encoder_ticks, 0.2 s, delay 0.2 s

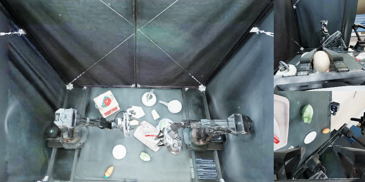R joints -7 -28 54 63 36 153, -72 -136 185, -45 66 -60, -72 12 68, 60. L joints 7 12 43 2 -68 0, 48 -35 233, 8 -98 21, -100 -8 -1, 22. Camera -228 -13 1246, 45 0 -89, 1 -100 0
1967,1732,2661,2763,2454,3792,60,2124,2187,2536,2065,1278,2046,22

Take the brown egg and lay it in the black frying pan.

1859,1745,2636,3027,2368,3884,61,2124,2187,2536,2065,1278,2046,10
